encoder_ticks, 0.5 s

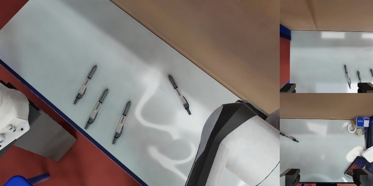R joints 1 -39 1 -159 1 121 46, 327 -301 307, 0 0 -100, 1 -100 0, 70. L joints 1 -38 1 -158 0 121 45, 335 319 312, 1 0 -100, 2 -100 0, 78. Camera 77 -161 1063, 21 17 -96, 64 -77 0
2058,1604,2062,234,2054,3420,2567,70,2059,1618,2056,247,2051,3426,2560,78

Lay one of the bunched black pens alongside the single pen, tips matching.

2144,1578,2142,160,2121,3473,2645,51,2059,1618,2056,247,2051,3426,2560,78
